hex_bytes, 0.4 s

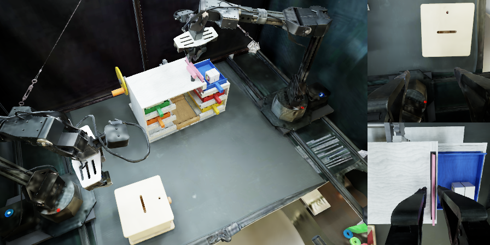R 28 624 751, -14 97 20, 89 4 46, 14. L -204 612 296, 24 97 11, 38 1 -92, 68. Camera 889, 0 80 59, 100 0 0

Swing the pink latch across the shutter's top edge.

72167B78775865881FFFF800800800800800800000
